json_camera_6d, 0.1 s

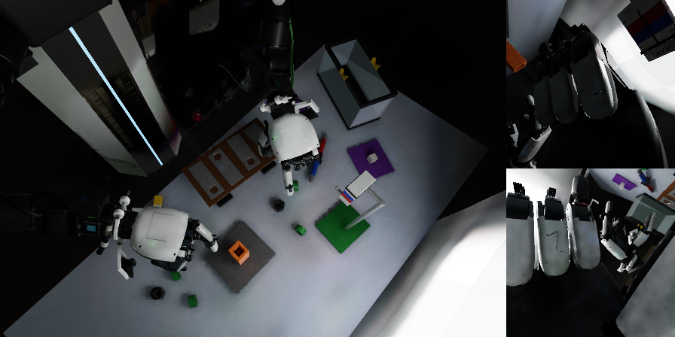R -139 158 661, 31 4 95, -95 -9 31, 95, tips 35 127 69, 35 6 77, 23 74 8, 39 72 -5, 53 72 -17. L 63 1 752, -44 68 59, 44 74 -52, 95, tips 23 -131 74, 25 -10 79, 19 -74 9, 32 -73 -5, 47 -73 -20. Camera 857, 0 -36 -93
{"right": {"position": [-0.139, 0.158, 0.661], "rotation": [-0.099, 0.995, -0.007, -0.945, -0.092, 0.313], "gripper": 0.095, "thumb": [0.035, 0.127, 0.069], "index": [0.035, 0.006, 0.077], "middle": [0.023, 0.074, 0.008], "ring": [0.039, 0.072, -0.005], "little": [0.053, 0.072, -0.017]}, "left": {"position": [0.063, 0.001, 0.752], "rotation": [0.786, -0.031, 0.618, 0.437, 0.735, -0.518], "gripper": 0.095, "thumb": [0.023, -0.131, 0.074], "index": [0.025, -0.010, 0.079], "middle": [0.019, -0.074, 0.009], "ring": [0.032, -0.073, -0.005], "little": [0.047, -0.073, -0.020]}}

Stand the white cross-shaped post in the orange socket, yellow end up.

{"right": {"position": [-0.148, 0.162, 0.670], "rotation": [-0.108, 0.994, -0.027, -0.950, -0.096, 0.296], "gripper": 0.055, "thumb": [0.036, 0.121, 0.070], "index": [0.037, 0.012, 0.077], "middle": [0.023, 0.074, 0.008], "ring": [0.039, 0.072, -0.005], "little": [0.053, 0.072, -0.017]}, "left": {"position": [0.069, 0.000, 0.758], "rotation": [0.781, -0.080, 0.619, 0.469, 0.729, -0.498], "gripper": 0.055, "thumb": [0.025, -0.126, 0.074], "index": [0.026, -0.016, 0.079], "middle": [0.019, -0.074, 0.009], "ring": [0.032, -0.073, -0.005], "little": [0.047, -0.073, -0.020]}}
